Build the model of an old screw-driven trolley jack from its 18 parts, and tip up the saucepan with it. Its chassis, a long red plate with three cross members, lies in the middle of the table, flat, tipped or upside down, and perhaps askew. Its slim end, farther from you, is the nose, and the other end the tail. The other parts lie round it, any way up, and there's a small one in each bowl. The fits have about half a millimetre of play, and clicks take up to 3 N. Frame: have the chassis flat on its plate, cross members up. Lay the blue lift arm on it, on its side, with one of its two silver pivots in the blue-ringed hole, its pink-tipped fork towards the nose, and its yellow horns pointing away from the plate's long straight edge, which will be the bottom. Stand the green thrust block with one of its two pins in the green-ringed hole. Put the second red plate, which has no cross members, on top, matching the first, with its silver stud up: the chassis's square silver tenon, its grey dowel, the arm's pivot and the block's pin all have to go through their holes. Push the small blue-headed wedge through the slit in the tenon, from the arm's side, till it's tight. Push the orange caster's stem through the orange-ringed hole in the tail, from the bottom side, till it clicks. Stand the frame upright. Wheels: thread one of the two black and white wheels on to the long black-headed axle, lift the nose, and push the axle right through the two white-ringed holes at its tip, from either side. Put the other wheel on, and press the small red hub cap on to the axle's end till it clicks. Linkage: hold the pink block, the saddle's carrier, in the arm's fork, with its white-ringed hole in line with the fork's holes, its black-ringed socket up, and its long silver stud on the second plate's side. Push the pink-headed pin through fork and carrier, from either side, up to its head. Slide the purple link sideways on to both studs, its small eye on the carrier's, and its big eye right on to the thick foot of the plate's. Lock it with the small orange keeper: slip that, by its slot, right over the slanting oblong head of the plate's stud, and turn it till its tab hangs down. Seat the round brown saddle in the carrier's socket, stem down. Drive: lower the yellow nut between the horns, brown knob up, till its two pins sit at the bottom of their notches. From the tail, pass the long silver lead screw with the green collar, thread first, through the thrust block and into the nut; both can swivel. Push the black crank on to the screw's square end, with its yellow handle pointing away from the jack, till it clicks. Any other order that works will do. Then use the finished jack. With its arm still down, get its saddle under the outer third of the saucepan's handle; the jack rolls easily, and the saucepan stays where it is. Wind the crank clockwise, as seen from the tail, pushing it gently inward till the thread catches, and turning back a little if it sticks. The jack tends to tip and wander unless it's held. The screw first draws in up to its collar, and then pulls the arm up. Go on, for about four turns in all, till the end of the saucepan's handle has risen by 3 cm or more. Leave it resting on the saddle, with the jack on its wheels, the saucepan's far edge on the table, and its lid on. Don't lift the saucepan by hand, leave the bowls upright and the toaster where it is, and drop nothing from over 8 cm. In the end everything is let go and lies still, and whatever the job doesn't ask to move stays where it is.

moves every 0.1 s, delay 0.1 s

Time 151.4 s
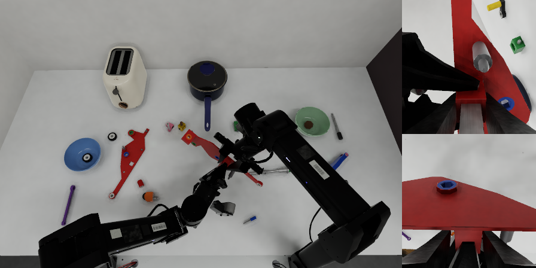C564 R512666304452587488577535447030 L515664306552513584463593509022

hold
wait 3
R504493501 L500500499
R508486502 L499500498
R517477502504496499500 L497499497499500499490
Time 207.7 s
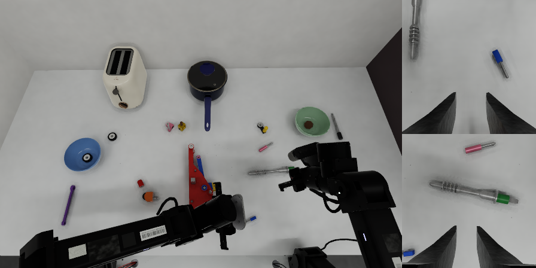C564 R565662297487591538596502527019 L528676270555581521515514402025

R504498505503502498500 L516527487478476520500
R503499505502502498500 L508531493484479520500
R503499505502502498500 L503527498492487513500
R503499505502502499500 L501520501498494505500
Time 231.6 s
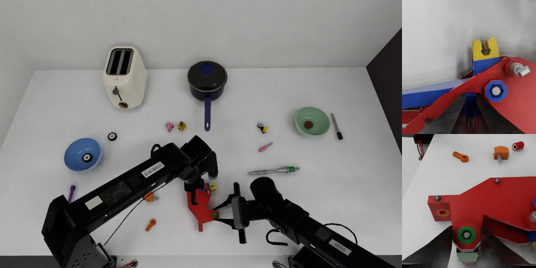C564 R506686272413550496495501600026 L496684297526597501508499400008

hold
hold
hold
L500500500
L502500500499500499493
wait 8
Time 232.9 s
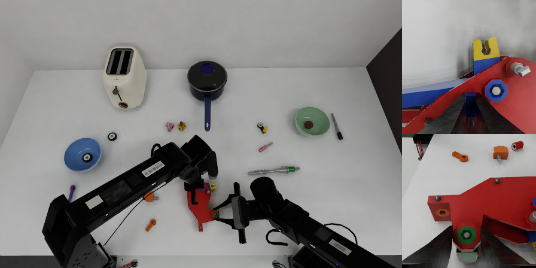C564 R506686272413550496495501600026 L496684297526597501508499400008

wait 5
L501500499500501500514
L501499499500501500509
L502499499500501499505
L507499497499501497500
L507499497499501497500
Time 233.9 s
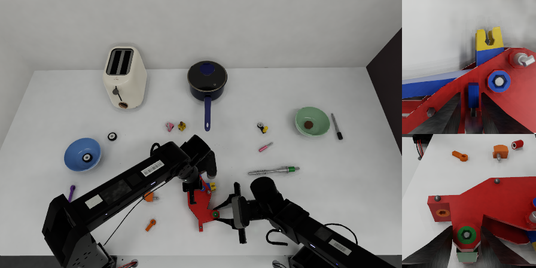C564 R506686272413550496496501600026 L494684297523597501509499400017

L507499498500501497500
L506499498
L504499498
L501500497
L501500498
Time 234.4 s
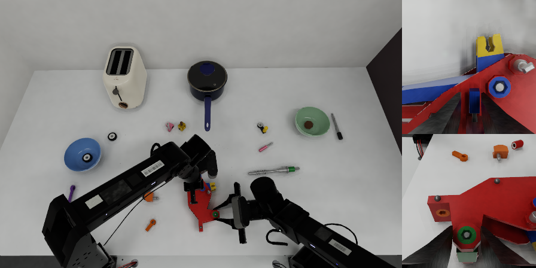C564 R506686272413550496496501600026 L495684297525597501509499400017

hold
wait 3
L498494500
L497488500
L489475498500502500531
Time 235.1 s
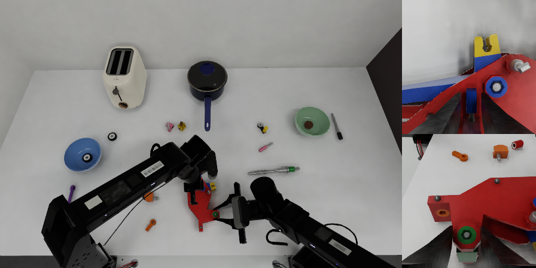C564 R506686272413550496496501600026 L495683297526597501509499400017

L482465497500503501531
L459471492499504501518
L440483487499506502500
L430498483499505503500
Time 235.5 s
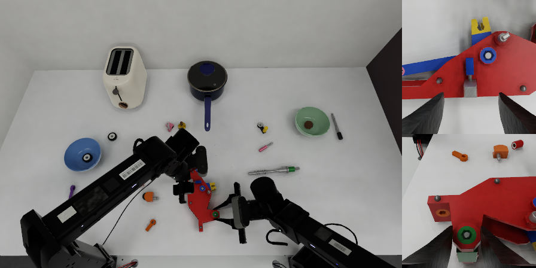C564 R506686272413550496496501600026 L482672294526597501506499400046

L431508483499504502500
L437518484499502501500
L441525485499501500500
L462531489
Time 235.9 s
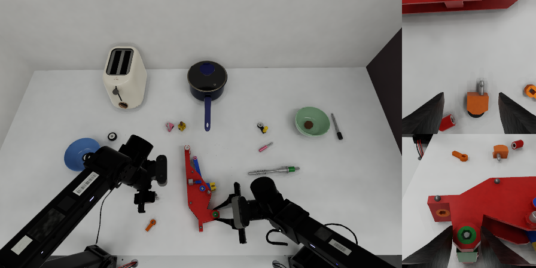C564 R506686272413550496496501600026 L459676289525597499506498400046

L479534494501504499500
L494526499501504498500
L500517502
L502508502
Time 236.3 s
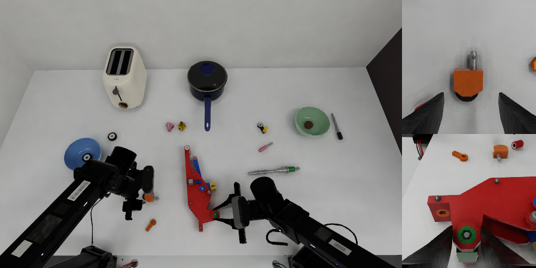C564 R506686272413550496496501600026 L451688286526597499503498400046

L501503500
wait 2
L500501498
L500501498
hold
